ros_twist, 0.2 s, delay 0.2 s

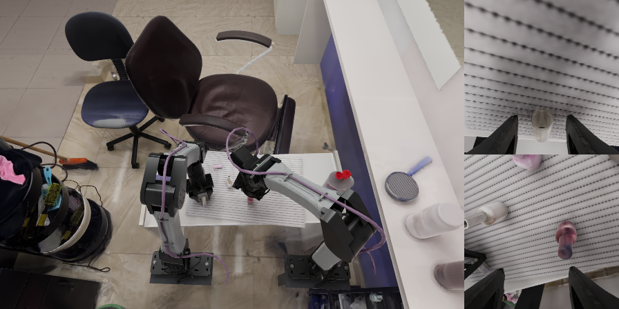R 243 10 121, 15 15 -98, -40 -90 -20, 49. L 238 176 22, -36 -12 -92, 29 -96 1, 38. Camera -82 35 974, 47 3 -88, 3 -100 -2

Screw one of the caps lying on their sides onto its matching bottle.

right_twist: {linear: {x: 0.001, y: 0.003, z: 0.005}, angular: {x: -0.06, y: -0.11, z: 0.12}}
right_gripper: {position: 0.050}
left_twist: {linear: {x: 0.004, y: -0.003, z: 0.034}, angular: {x: -0.02, y: 0.01, z: -0.02}}
left_gripper: {position: 0.000}
